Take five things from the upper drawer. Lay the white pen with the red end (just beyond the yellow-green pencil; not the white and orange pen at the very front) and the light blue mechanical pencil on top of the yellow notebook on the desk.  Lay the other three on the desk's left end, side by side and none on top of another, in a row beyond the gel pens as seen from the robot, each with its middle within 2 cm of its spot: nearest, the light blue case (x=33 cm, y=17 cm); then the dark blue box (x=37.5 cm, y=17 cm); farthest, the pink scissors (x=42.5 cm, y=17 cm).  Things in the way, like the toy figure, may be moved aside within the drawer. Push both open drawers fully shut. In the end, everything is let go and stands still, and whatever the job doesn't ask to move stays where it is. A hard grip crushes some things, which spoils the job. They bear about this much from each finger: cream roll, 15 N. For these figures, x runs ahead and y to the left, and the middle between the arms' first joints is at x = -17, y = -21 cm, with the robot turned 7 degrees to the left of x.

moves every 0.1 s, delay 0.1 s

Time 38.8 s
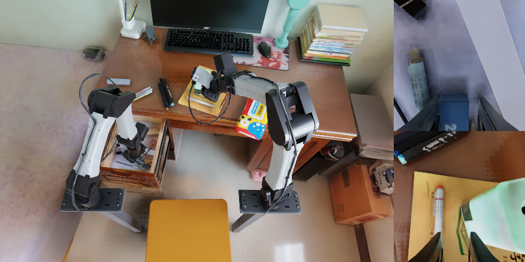C560 R506684405452574547537468587024 L422768369480597515563501578033

L500501497
L499501498
L499500499
hold
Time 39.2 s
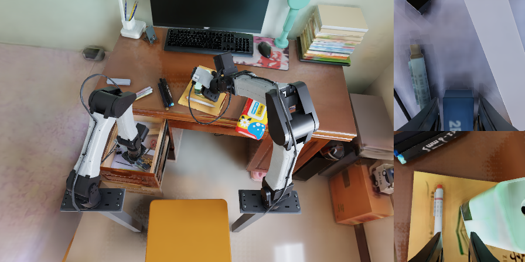C560 R506684405452574547537468587024 L422768368480597515563501578033

hold
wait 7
L500500500500501501489
L500500500500501501489
L500500500500500500481
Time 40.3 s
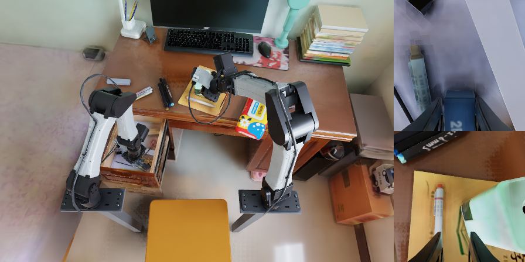C560 R506685405452574547537468587024 L422768368479597515563502578023

L500500500499500500486
L500500500499500500488
L500501501500500500488
L495500506500500500488
L489499509
L487495515
